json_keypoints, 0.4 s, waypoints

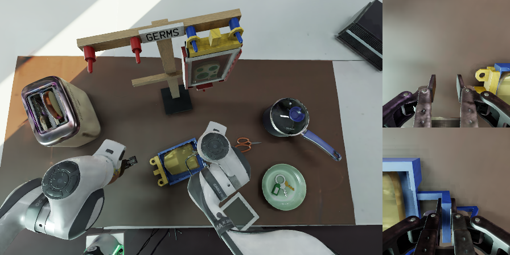R 490 -81 24, 1 -4 -100, 39 -92 4, 12. L 416 250 93, 0 0 -100, 39 -92 0, 36. Camera 470 4 763, 15 -2 -99, 0 -100 2
{"right": {"points": [488.0, -76.3, 143.5, 483.4, -66.3, 22.9, 496.1, -96.0, 24.3]}, "left": {"points": [416.6, 249.7, 212.7, 427.4, 224.7, 92.5, 405.6, 275.8, 92.8]}}

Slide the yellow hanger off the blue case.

{"right": {"points": [488.8, -76.3, 141.4, 486.0, -72.8, 21.1, 493.8, -91.2, 22.1]}, "left": {"points": [423.6, 237.8, 209.6, 427.5, 229.2, 89.5, 419.7, 247.6, 89.6]}}
